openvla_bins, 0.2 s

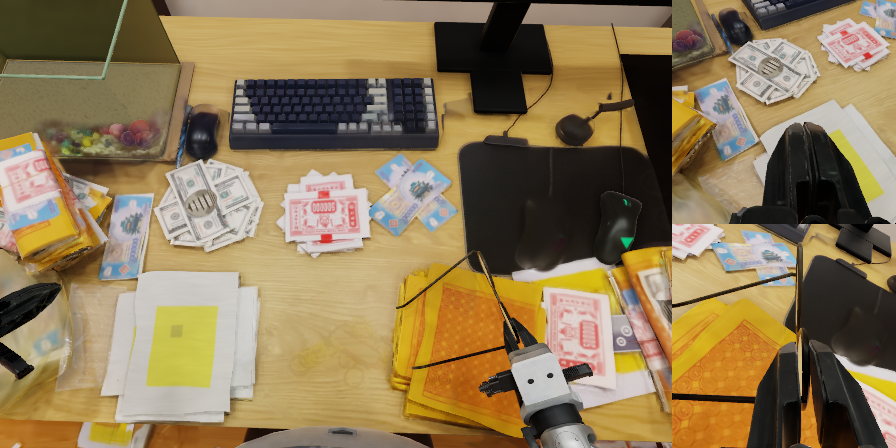R 225 132 559, -11 -67 73, 90 -38 -22, 6. L -317 73 484, 46 -42 79, 85 45 -26, 0. Camera 701, 0 -38 -92

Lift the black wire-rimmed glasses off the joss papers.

120 122 130 135 126 129 0 136 123 132 126 132 127 0
